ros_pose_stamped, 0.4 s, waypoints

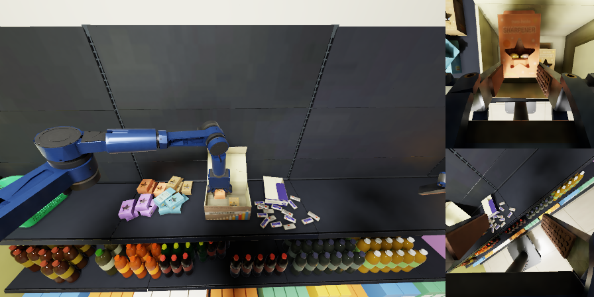R 246 -509 373, 55 -1 -83, -52 -78 -34, 75. L 496 12 117, 28 0 -96, 0 -100 0, 44. Base. Camera 14 -2 668, 85 0 -53, 0 -100 0
right_pose: {position: {x: 0.2456, y: -0.5089, z: 0.3728}, orientation: {x: -0.903, y: 0.317, z: -0.275, w: 0.091}}
right_gripper: {position: 0.0754}
left_pose: {position: {x: 0.4955, y: 0.0125, z: 0.1168}, orientation: {x: -0.990, y: 0.002, z: -0.143, w: 0.002}}
left_gripper: {position: 0.0445}
base: {forward: 0.0000, left: 0.0000, turn_left: 0.000}

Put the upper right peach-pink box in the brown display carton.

right_pose: {position: {x: 0.2455, y: -0.5090, z: 0.3728}, orientation: {x: -0.903, y: 0.317, z: -0.275, w: 0.091}}
left_pose: {position: {x: 0.4956, y: 0.0122, z: 0.0810}, orientation: {x: -0.990, y: 0.002, z: -0.143, w: 0.002}}
left_gripper: {position: 0.0404}
